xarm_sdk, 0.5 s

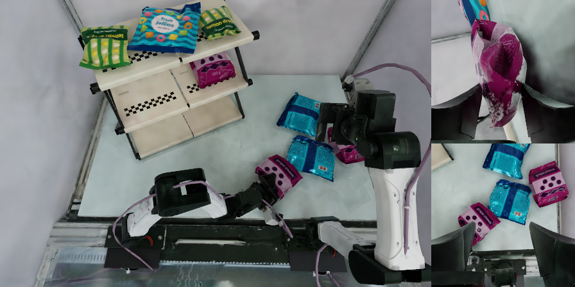R 236 -302 340, 77 -2 -64, -3 -100 0, 83. L 206 -171 36, 51 -79 -34, -17 30 -94, 57. Camera -171 6 950, 51 3 -86, 2 -100 -2
right.set_servo_cartesian([235.8, -301.8, 340.4, -180.0, -50.0, -1.8])
right.set_gripper_position(839)
left.set_servo_cartesian([206.2, -170.9, 35.8, -110.1, 1.1, -147.7])
left.set_gripper_position(572)

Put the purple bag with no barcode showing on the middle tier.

right.set_servo_cartesian([235.9, -301.8, 340.5, -180.0, -50.0, -1.8])
right.set_gripper_position(847)
left.set_servo_cartesian([205.4, -162.6, 90.9, -111.6, 1.2, -147.8])
left.set_gripper_position(167)
